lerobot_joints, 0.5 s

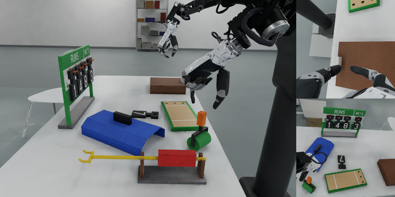R joints 85 -51 -17 57 -59 42 15, 431 -308 177, -38 41 -83, 92 16 -35, 14, tips -1 109 196, -2 157 203, -11 117 143, -31 122 144, -48 130 145. L joints -127 33 76 -121 78 24 17, 331 229 146, -6 6 -100, 76 -65 -8, 61, tips 26 88 198, 28 175 208, 31 119 145, 49 121 142, 66 128 140. Camera 427 808 370, 10 -93 -36, -99 -11 1
{"right_j1.pos": 84.6, "right_j2.pos": -51.4, "right_j3.pos": -16.8, "right_j4.pos": 56.9, "right_j5.pos": -59.3, "right_j6.pos": 42.0, "right_j7.pos": 14.8, "right_grip.pos": 15, "right_thumb_x.pos": -0.6, "right_thumb_y.pos": 109.0, "right_thumb_z.pos": 195.7, "right_index_x.pos": -1.7, "right_index_y.pos": 157.3, "right_index_z.pos": 203.4, "right_middle_x.pos": -11.0, "right_middle_y.pos": 117.1, "right_middle_z.pos": 143.3, "right_ring_x.pos": -30.5, "right_ring_y.pos": 122.0, "right_ring_z.pos": 144.4, "right_little_x.pos": -47.9, "right_little_y.pos": 129.6, "right_little_z.pos": 144.6, "left_j1.pos": -126.8, "left_j2.pos": 33.3, "left_j3.pos": 75.7, "left_j4.pos": -120.9, "left_j5.pos": 77.8, "left_j6.pos": 24.1, "left_j7.pos": 17.1, "left_grip.pos": 64, "left_thumb_x.pos": 25.7, "left_thumb_y.pos": 88.5, "left_thumb_z.pos": 198.0, "left_index_x.pos": 27.5, "left_index_y.pos": 175.2, "left_index_z.pos": 208.2, "left_middle_x.pos": 31.2, "left_middle_y.pos": 118.9, "left_middle_z.pos": 145.5, "left_ring_x.pos": 49.5, "left_ring_y.pos": 121.0, "left_ring_z.pos": 142.0, "left_little_x.pos": 66.2, "left_little_y.pos": 128.2, "left_little_z.pos": 139.7}

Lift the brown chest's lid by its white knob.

{"right_j1.pos": 73.0, "right_j2.pos": -67.9, "right_j3.pos": -17.6, "right_j4.pos": 84.4, "right_j5.pos": -64.0, "right_j6.pos": 5.4, "right_j7.pos": 12.0, "right_grip.pos": 66, "right_thumb_x.pos": -0.2, "right_thumb_y.pos": 92.3, "right_thumb_z.pos": 197.0, "right_index_x.pos": -0.8, "right_index_y.pos": 174.3, "right_index_z.pos": 206.6, "right_middle_x.pos": -11.0, "right_middle_y.pos": 117.1, "right_middle_z.pos": 143.3, "right_ring_x.pos": -30.5, "right_ring_y.pos": 122.0, "right_ring_z.pos": 144.3, "right_little_x.pos": -47.9, "right_little_y.pos": 129.6, "right_little_z.pos": 144.6, "left_j1.pos": -126.8, "left_j2.pos": 33.3, "left_j3.pos": 75.7, "left_j4.pos": -120.9, "left_j5.pos": 77.8, "left_j6.pos": 24.1, "left_j7.pos": 17.1, "left_grip.pos": 72, "left_thumb_x.pos": 25.7, "left_thumb_y.pos": 88.7, "left_thumb_z.pos": 198.0, "left_index_x.pos": 27.5, "left_index_y.pos": 175.0, "left_index_z.pos": 208.2, "left_middle_x.pos": 31.2, "left_middle_y.pos": 118.9, "left_middle_z.pos": 145.5, "left_ring_x.pos": 49.5, "left_ring_y.pos": 121.0, "left_ring_z.pos": 142.0, "left_little_x.pos": 66.2, "left_little_y.pos": 128.2, "left_little_z.pos": 139.7}
